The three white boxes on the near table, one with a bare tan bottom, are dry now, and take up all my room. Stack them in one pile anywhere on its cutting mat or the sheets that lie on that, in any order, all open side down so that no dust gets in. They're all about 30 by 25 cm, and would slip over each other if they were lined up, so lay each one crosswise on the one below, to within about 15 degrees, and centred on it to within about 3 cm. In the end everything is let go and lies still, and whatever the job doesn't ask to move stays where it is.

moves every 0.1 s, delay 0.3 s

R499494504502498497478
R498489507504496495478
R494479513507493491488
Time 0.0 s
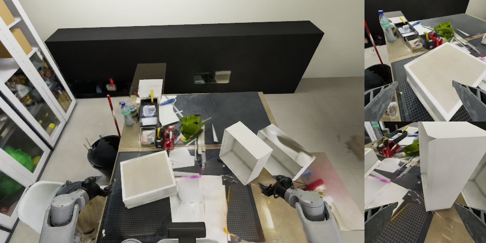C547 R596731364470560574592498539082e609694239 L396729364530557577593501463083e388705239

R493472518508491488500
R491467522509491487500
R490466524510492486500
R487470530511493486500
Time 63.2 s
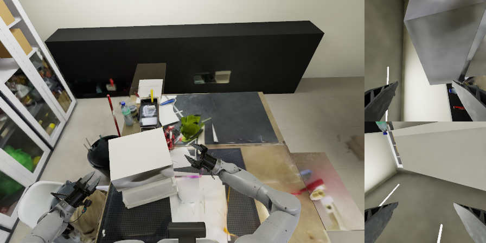C547 R499712399414462535467488406082e597707318 L387712365554488584494598519082e382662266

hold
hold
hold
hold
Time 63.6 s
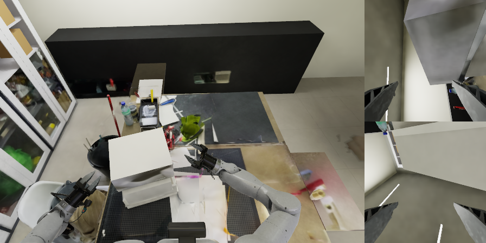C547 R499712399414462535467488406082e597707318 L387712365554488584494598519082e382662266

done
